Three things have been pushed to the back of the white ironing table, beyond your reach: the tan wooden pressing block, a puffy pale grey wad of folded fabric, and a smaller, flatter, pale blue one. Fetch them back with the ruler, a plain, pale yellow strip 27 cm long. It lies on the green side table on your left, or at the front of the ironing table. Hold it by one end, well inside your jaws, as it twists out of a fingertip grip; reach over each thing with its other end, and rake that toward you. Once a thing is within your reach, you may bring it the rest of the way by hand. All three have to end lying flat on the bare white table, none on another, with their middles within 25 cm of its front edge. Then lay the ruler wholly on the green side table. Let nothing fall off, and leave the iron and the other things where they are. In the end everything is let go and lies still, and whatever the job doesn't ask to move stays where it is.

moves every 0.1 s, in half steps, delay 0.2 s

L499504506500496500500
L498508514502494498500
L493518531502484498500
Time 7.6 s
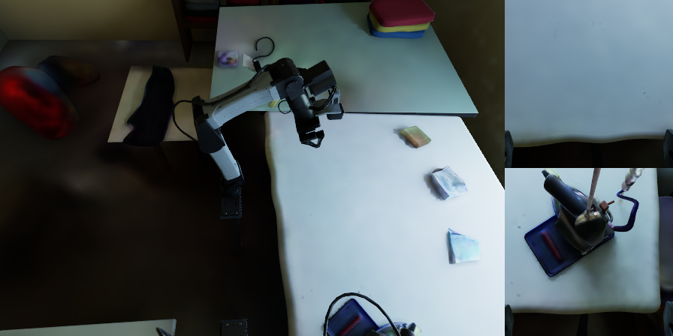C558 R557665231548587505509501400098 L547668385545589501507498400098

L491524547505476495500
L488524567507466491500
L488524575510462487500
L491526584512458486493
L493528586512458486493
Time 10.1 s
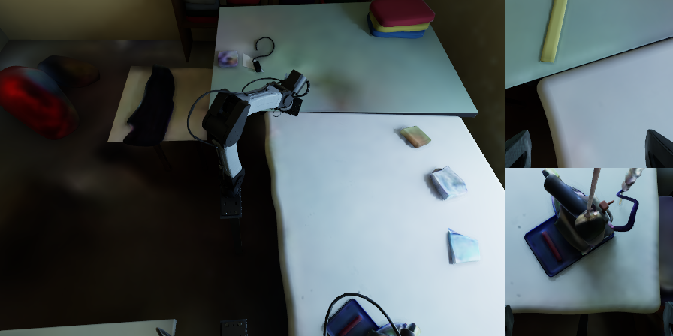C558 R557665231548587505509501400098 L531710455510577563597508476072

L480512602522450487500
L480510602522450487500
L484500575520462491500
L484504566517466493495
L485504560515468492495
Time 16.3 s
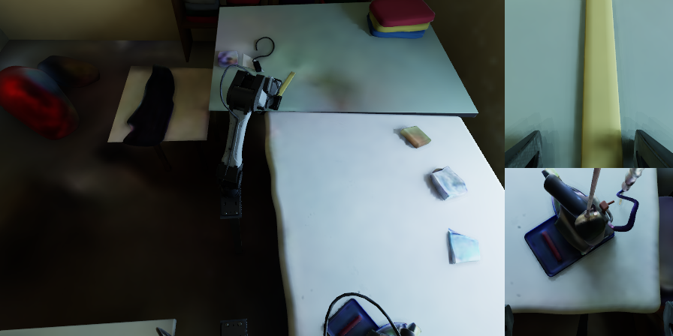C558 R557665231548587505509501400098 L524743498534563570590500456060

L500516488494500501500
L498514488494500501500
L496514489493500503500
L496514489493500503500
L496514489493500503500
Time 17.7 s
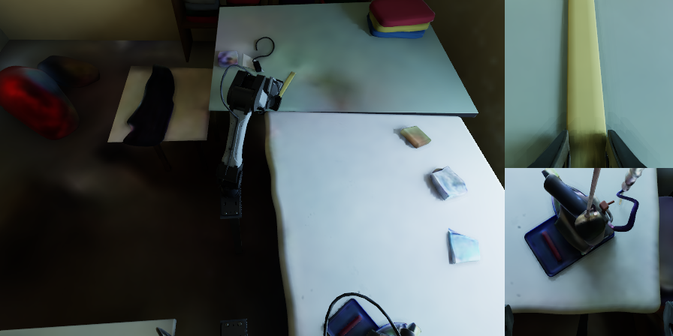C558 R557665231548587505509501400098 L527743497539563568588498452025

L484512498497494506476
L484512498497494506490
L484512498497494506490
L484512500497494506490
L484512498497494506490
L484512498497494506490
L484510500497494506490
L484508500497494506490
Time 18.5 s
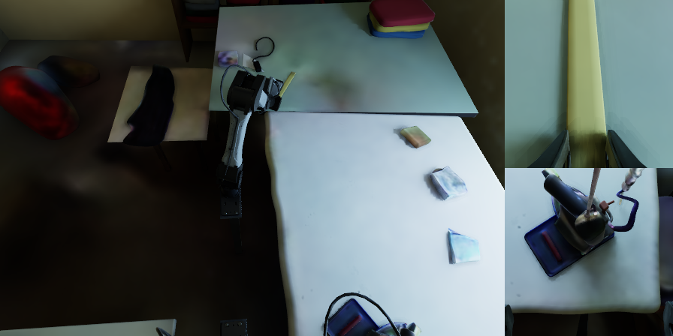C558 R557665231548587505509501400098 L527743497539562568588498452025

L484508500497494506490
L486500502506494501490
L486490502517494497490
L488484498515494496490
L492480497510494498490
L500466490506496499490
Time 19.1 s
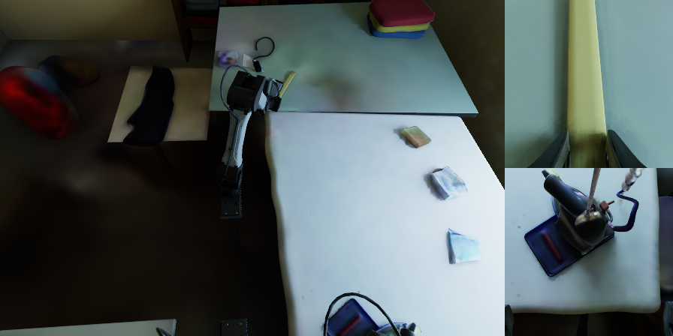C558 R557665231548587505509501400098 L526743496540558571588499452025

L507452481504498501490
L516432472504502501490
L527414470506504499490
L541402468510508498490
L554396454509514493490
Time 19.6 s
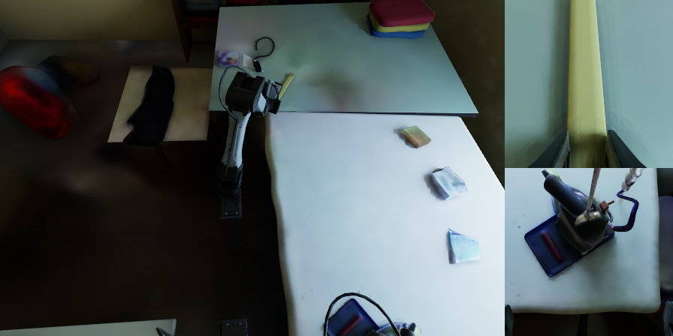C558 R557665231548587505509501400098 L525741492537559572589500454025

L570404440507520493490
L571394462516518488490
L569396472522518487490
L571400472524520486490
L576402469525522484490
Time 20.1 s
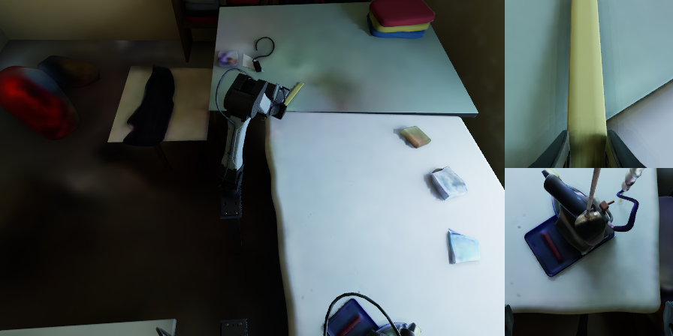C558 R557665231548587505509501400098 L533739477541568561583499445025

L580404468525522484490
L580404466525524484490
L582404466525524484490
L582406466525524484490
L584408466523522481490
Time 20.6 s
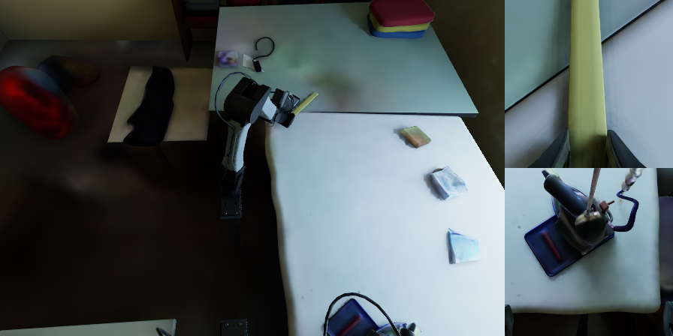C558 R557665231548587505509501400098 L543739462549570552574498433025

L584408466523522481490
L584410464521522481490
L582412464521522481490
L583414462521522481490
L583416460519522481490
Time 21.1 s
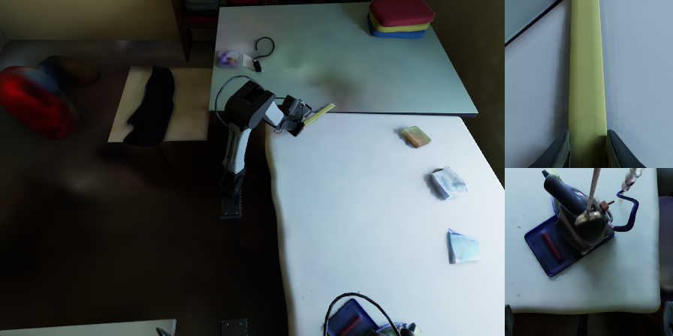C558 R557665231548587505509501400098 L555738447556572541561498421025

L585416459519522481490
L586418457517522480490
L586418457517522480490
L583422462517520478490
L582424470517518478490
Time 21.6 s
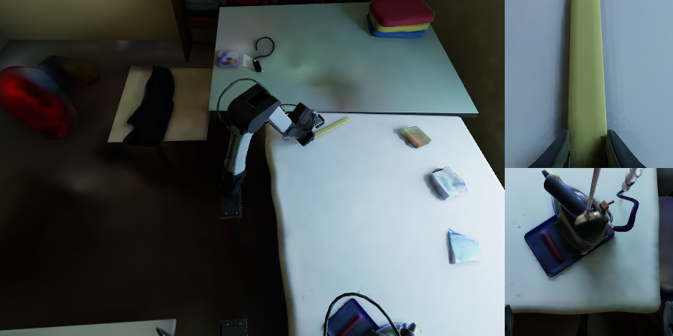C558 R557665231548587505509501400098 L565739432560574530548498412025

L568422492518510476490
L564434504516506476490
L561446513516504474490
L558446517516502474490
L556454519516502476490
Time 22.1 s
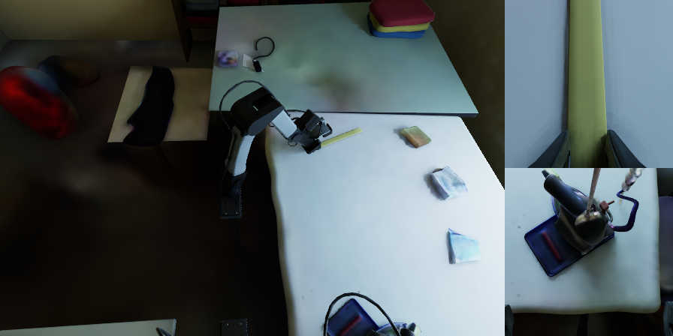C558 R557665231548587505509501400098 L569740426562574526541498409025

L550464520516500478490
L546470519514500478490
L540476518511500479490
L532476517511498483490
L528482514508498485490
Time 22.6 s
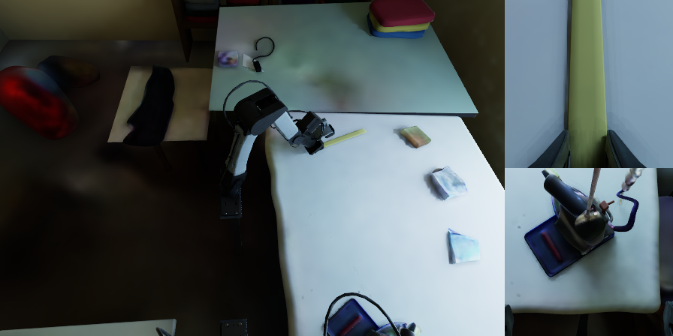C558 R557665231548587505509501400098 L573740426566570527539499408025

L524488512506498489490
L521492509506498489490
L519496507505498491490
L517498507503498492490
L514498504503498494490
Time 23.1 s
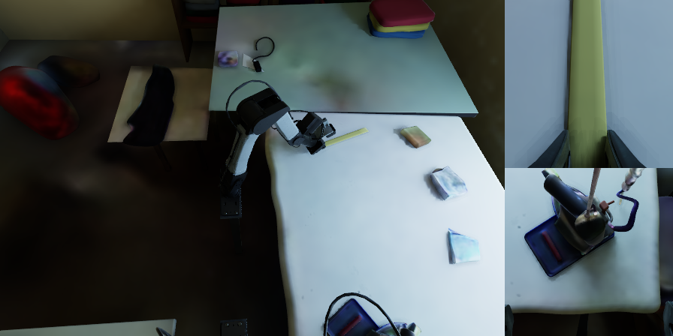C558 R557665231548587505509501400098 L575740428568567529539500408025

L512498504
L510498502
L510498502
L510498502
L510498502
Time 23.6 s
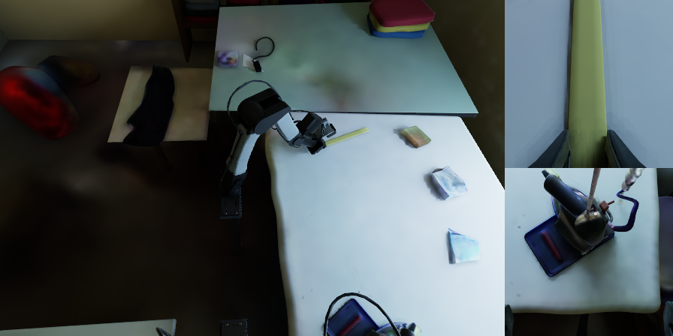C558 R557665231548587505509501400098 L575740428569566529539500408025

L508498501
L508498501
L508496501501498496520
L508494501501498496521
L508492501503498492518
L505492507505496491500
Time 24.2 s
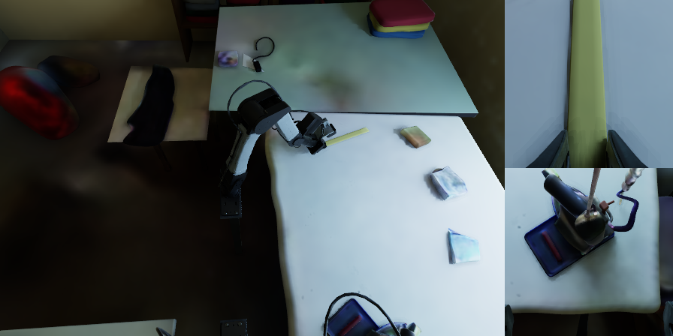C558 R557665231548587505509501400098 L576740427570566528537499407043

L505490509509496481500
L505488509512496472500
L505490509513494466500
L507488509516496462500
L509490509513496468500
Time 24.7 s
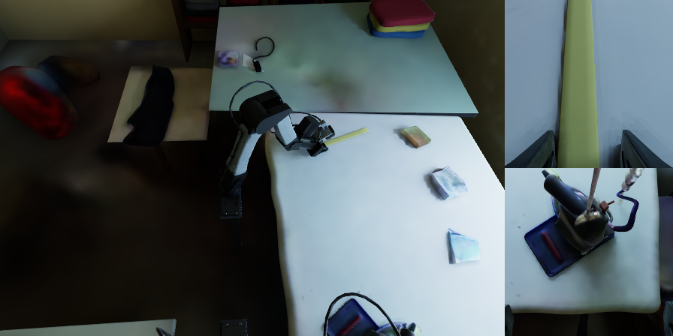C558 R557665231548587505509501400098 L576740427578554532538500408044

L509496509510498473500
L507498509506498485500
L505502509504496490500
L503502509
L501504508
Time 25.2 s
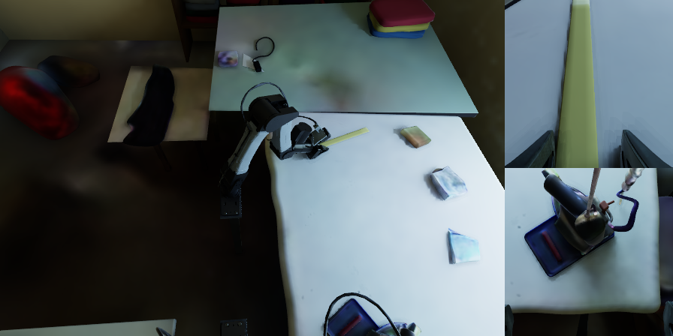C558 R557665231548587505509501400098 L577740427584541534538500407044

L501502506
L499504506
L499506506
L499506506
L499506506
L499506506
L499506506497496504460
L499506506497496504460
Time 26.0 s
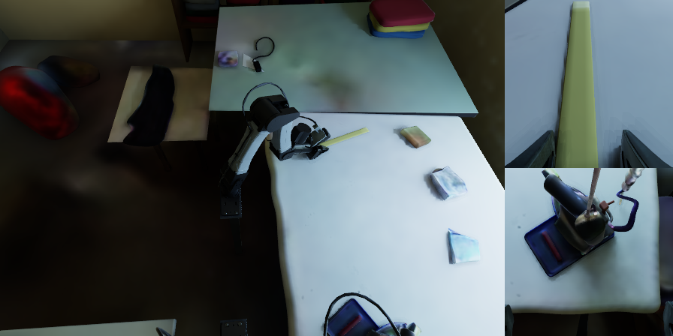C558 R557665231548587505509501400098 L577740427585540534538500407044

L499506506498496502476
L501504506498496502476
L501502506498498502476
L501504504
L501502504
L501504506
L501502506
L501504506
L501504506
L501502506
L501504506
L501496506501496492490
L501490506507496483490
L501486506505496483490
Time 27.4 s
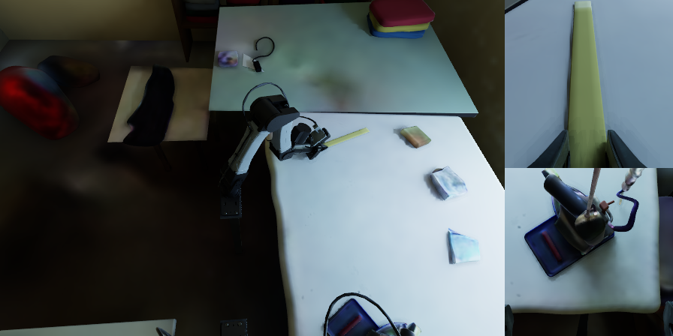C558 R557665231548587505509501400098 L577740427585540535538500407025

L503482507502496486490
L509466507498498490490
L515452508494498489490
L527430508486500486490
L541406510480502483490
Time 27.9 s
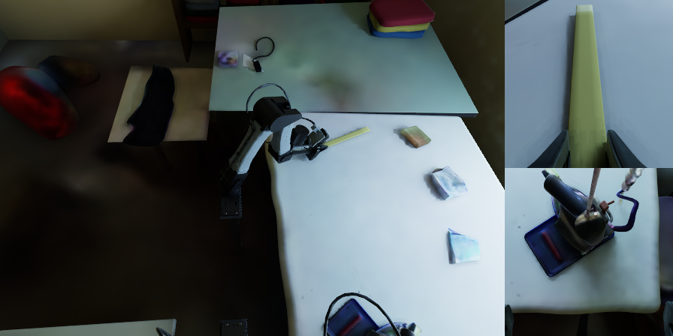C558 R557665231548587505509501400098 L577739427586536536538500408025

L557388511475504476490
L567378512472504471490
L575378514469504467490
L581374512465504464490
L585374511461504464490
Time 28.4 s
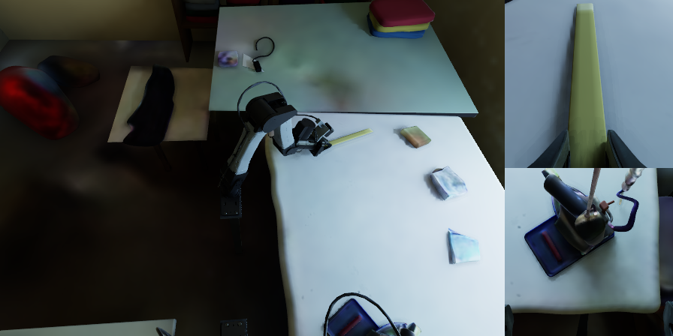C558 R557665231548587505509501400098 L583735427586544526539478411025

L587372511459506461490
L589372512459504461490
L590374510457504461490
L588384509457504463490
L584392509455502467490
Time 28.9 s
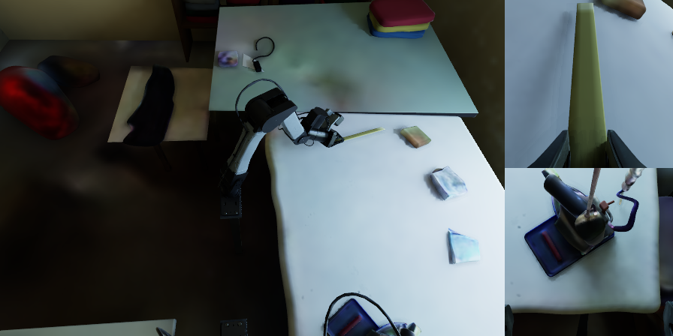C558 R557665231548587505509501400098 L594727428589544514537451421025

L584392507455502467490
L584386509455502465490
L586382505457500465490
L587382503457500465490
L589380502457500465490
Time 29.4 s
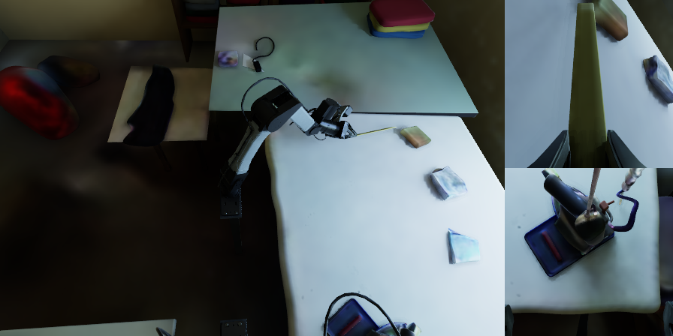C558 R557665231548587505509501400098 L605723430591542502536425444025

L588378504457500463490
L587376503455498463490
L585374503455498465490
L583372503457498465490
L583370501457498465490
